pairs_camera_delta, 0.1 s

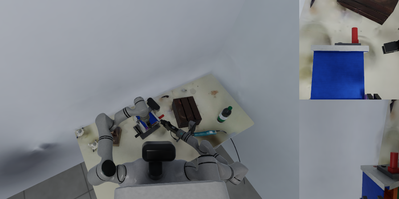R 90 160 1195, -74 -43 52, 14 66 74, 23. L -13 175 1168, 11 46 88, 62 66 -42, 7. Camera 1287, 2 -54 -84

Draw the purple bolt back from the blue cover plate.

R: position x=-7 y=+20 z=+6 rotation rx=+4.0 ry=-5.4 rz=+0.7 grip=-2 | L: position x=+9 y=+6 z=+20 rotation rx=-0.6 ry=-0.6 rz=+0.6 grip=-1
